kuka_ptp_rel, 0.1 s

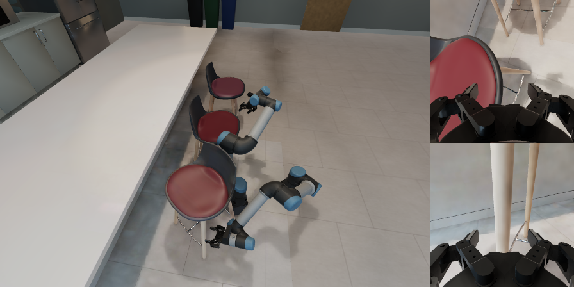R joints -65 -29 63 -190 -144 29, -301 570 342, 51 82 -25, 82 -56 -15, 85. L joints -230 -87 66 -63 -59 -47, 502 68 674, 34 40 -85, 1 -90 -43, 85. Camera -834 661 1746, 68 -17 -71, -25 -97 0

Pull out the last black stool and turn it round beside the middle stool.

R: PTP_REL {A1 -0.77, A2 1.02, A3 -1.63, A4 0.19, A5 0.76, A6 -0.54}
L: GRIP(84.7)
